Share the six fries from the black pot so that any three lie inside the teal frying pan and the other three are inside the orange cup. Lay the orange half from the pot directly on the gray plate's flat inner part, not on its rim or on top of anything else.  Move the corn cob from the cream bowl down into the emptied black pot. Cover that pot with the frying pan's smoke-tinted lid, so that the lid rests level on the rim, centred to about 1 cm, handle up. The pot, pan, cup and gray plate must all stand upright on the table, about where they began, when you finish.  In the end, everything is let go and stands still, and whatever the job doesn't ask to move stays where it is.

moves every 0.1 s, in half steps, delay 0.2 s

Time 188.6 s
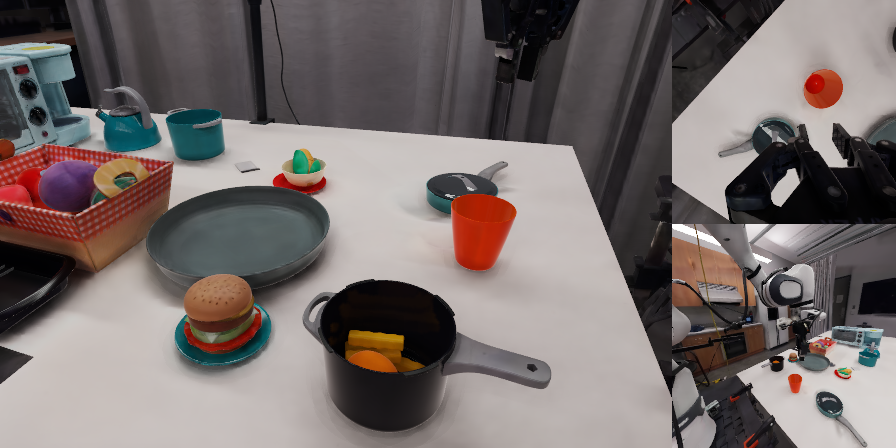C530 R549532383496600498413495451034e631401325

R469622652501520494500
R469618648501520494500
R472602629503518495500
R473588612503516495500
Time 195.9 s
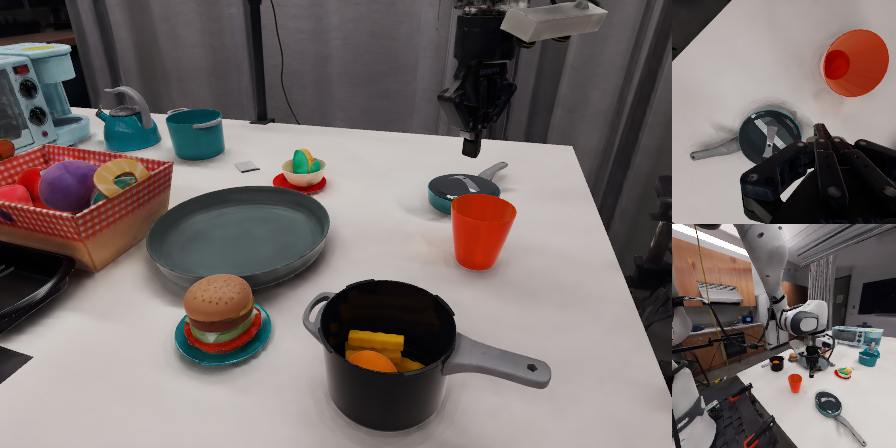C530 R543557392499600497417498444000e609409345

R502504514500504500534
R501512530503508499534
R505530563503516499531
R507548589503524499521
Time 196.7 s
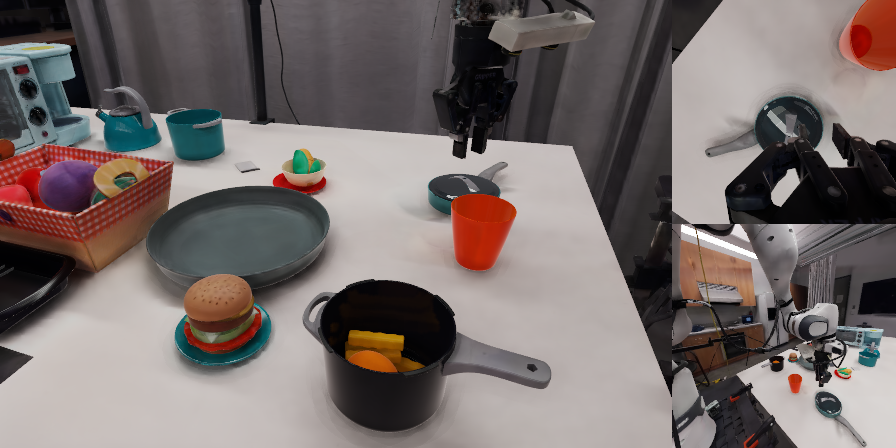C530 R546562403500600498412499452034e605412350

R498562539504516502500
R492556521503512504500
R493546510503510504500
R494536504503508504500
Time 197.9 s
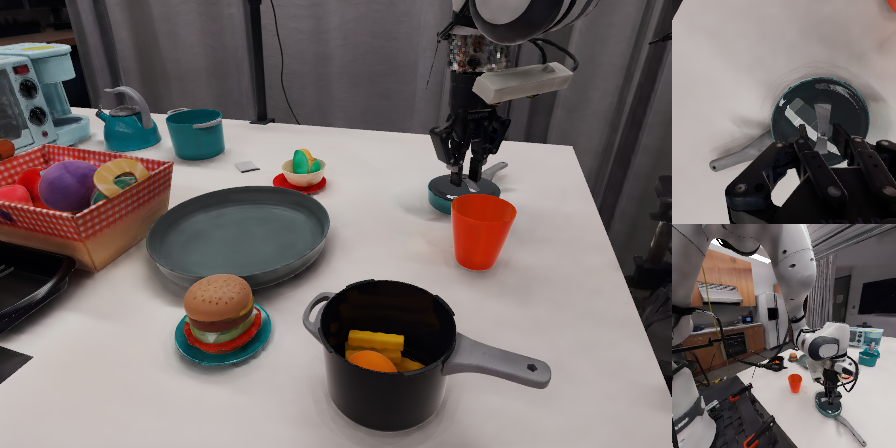C530 R549577413502600499409502460034e597422360

R495504497501506503466
R497502496499504502466
R500502496499502502469
R504504496500500500479
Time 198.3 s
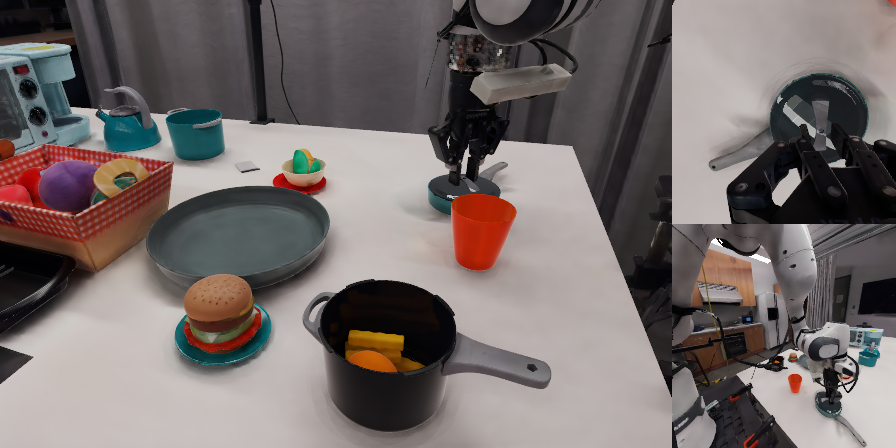C530 R548577413500600500408500462025e597422361

R504504496498500499488
R504504496498500499488
R504504496498500499488
R504504496
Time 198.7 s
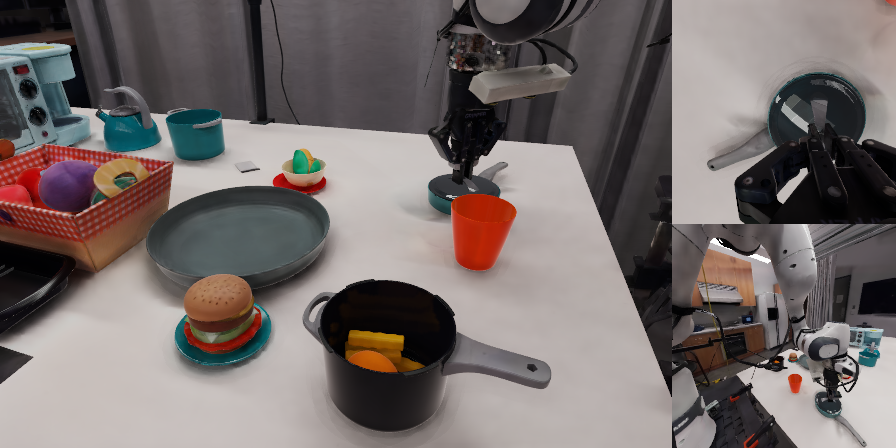C530 R548577414500600500407500463012e597422361

R504504496
R504504496
R504504496
R504504496
R504504496
R504504496
R504504496
R504504496
R504504496
R504504496
R504504496
R504504496
R504504496
R504504496
R504504496
R504504496
R504496497
R502486501
R501468503
R501450503
R498416490501496498490
R493384479500492500490
R485366437502478501490
R480358396502466501490
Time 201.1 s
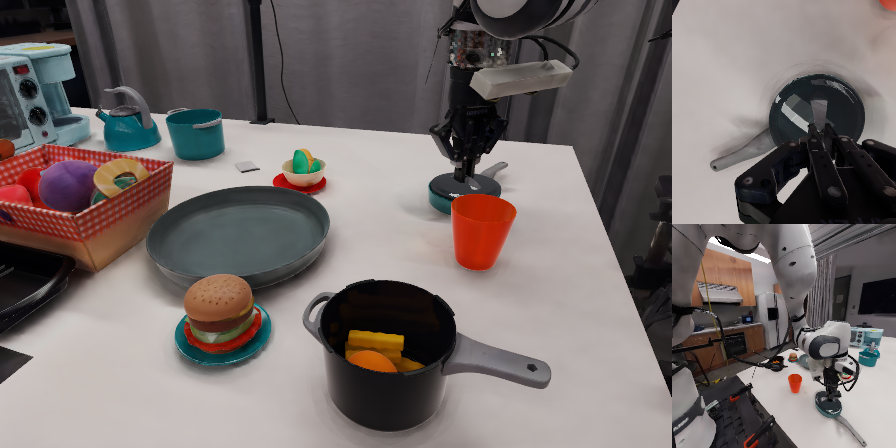C530 R548575413501600499407500463012e599420360

R479378358504454500490
R482400335504448500490
R485428327504444500490
R487448328504442500490
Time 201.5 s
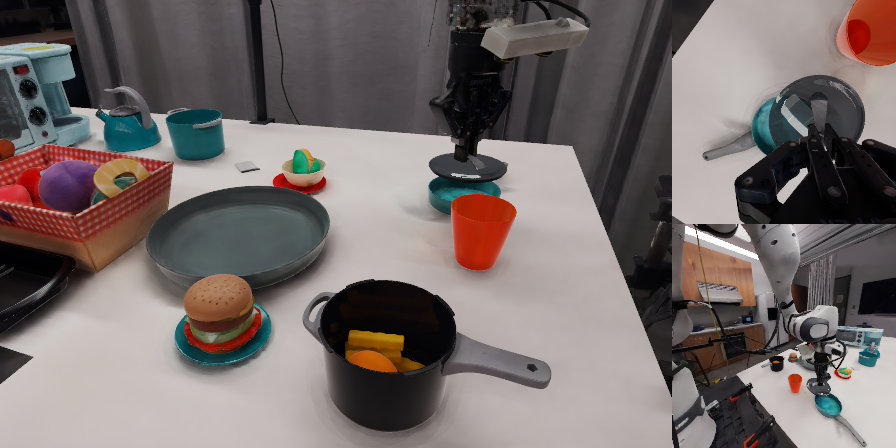C530 R543561398500600498413499450012e605412349

R486460335504440500490
R482464339505440503490
R471482347506442505490
R461498353506444505490
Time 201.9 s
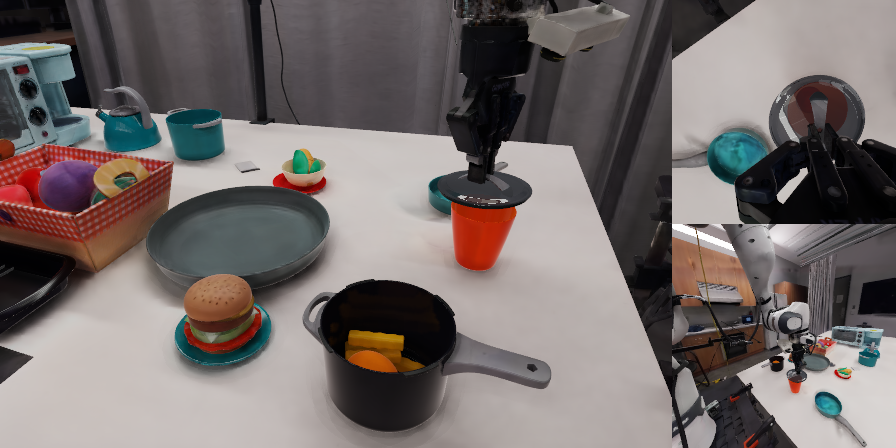C530 R541558370502600497429499429012e609407338

R462530383506452505490
R463558408505460507490
R468572444505474507490
R473578464504482506490
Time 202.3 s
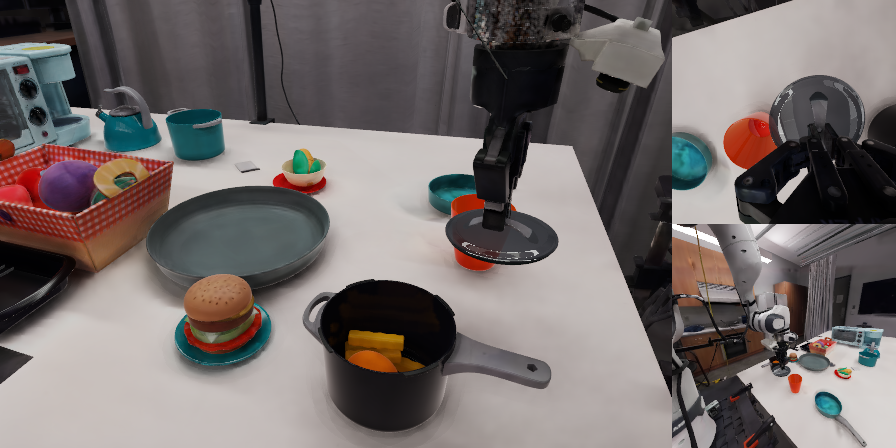C530 R538560346503600498450500413012e608407333

R474568485503490504490
R474558498504494504490
R476542508504496506490
R480532513505498507490
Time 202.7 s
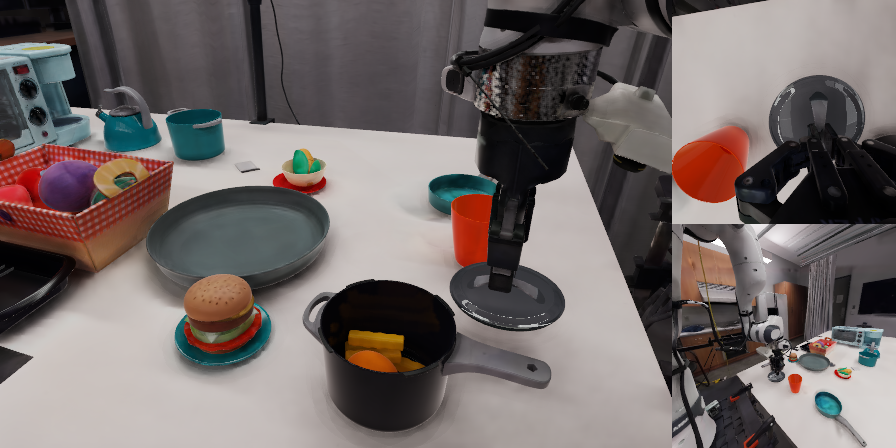C530 R538573339503600498458499409012e598412335

R479516512504498506490
R474500512505498507490
R470490510505498507490
R468484511505498507490
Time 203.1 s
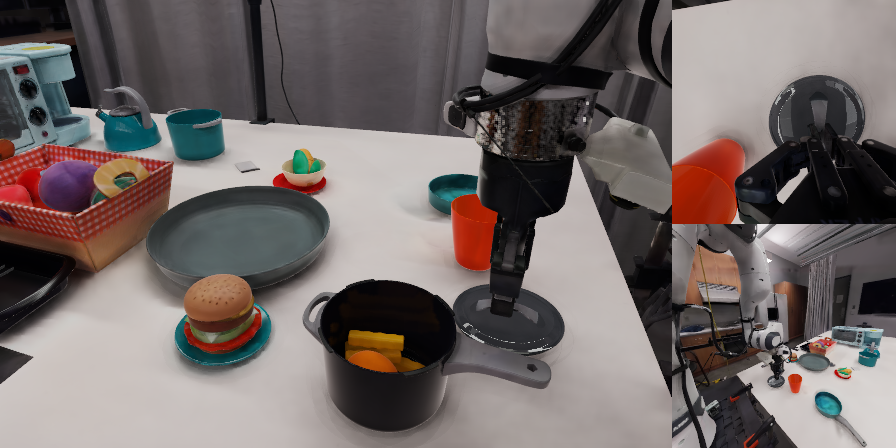C530 R540580338503600498458499409012e592416337

R470484512506498505490
R470484512506498505490
R475486510504498504490
R484488505
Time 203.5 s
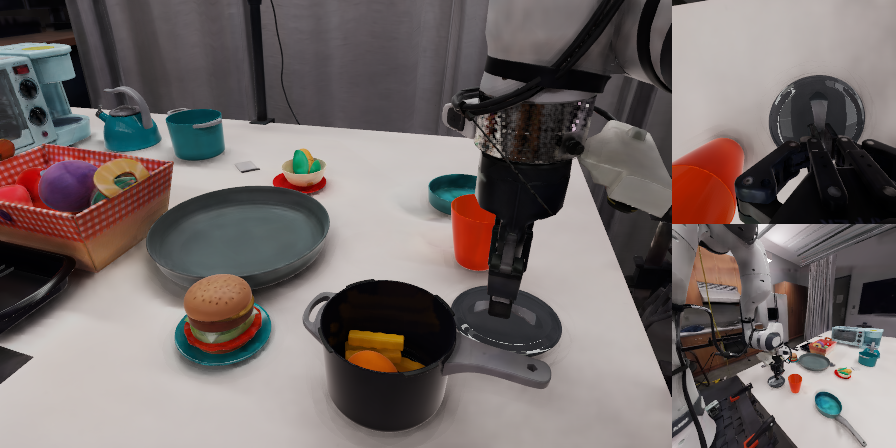C530 R539580339502600498459499409012e591416337

R494490504
R501494503
R504494502
R504496500
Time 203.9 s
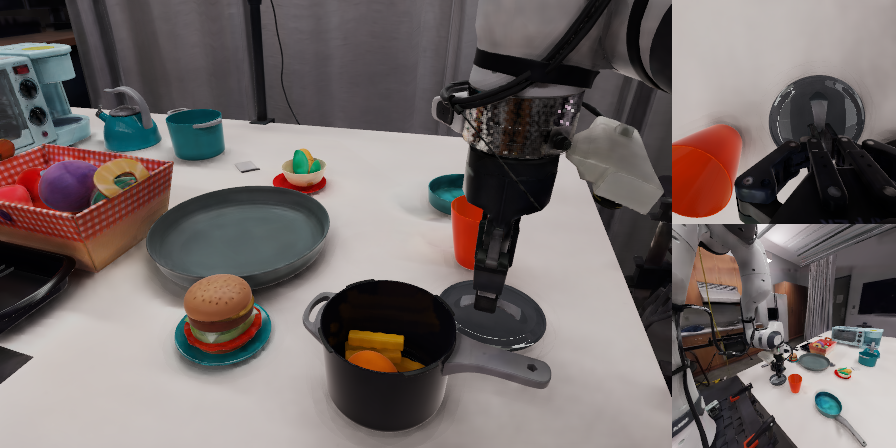C530 R536579340500600500459500409012e591416336

R504498500
R507498499
R507500499
R507500499
R507500499
R504498500
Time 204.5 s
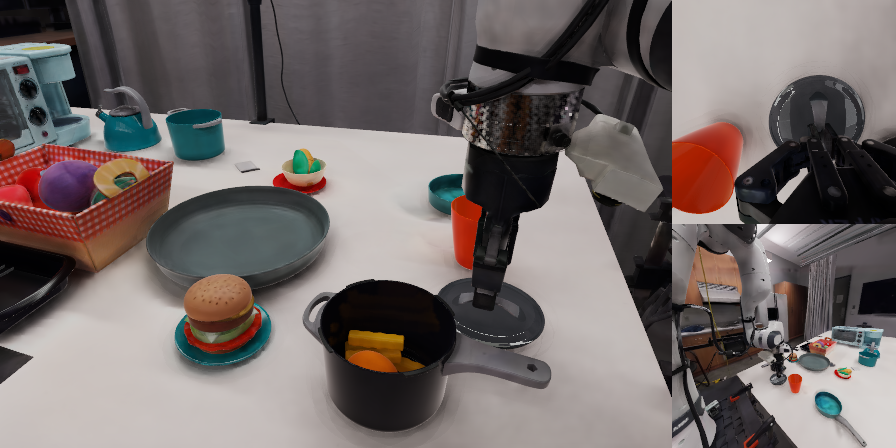C530 R535578340500600500459500409012e591416336

hold
hold
hold
hold
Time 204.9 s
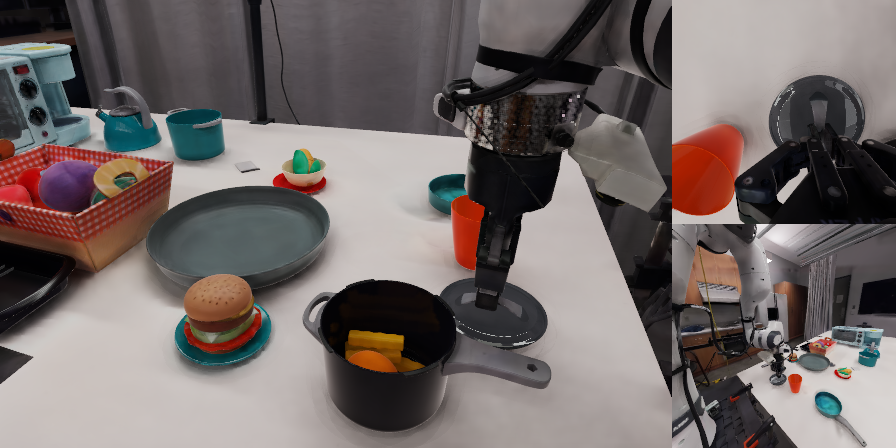C530 R536578340500600500459500409012e592416336

hold
hold
R494512499
R489522499
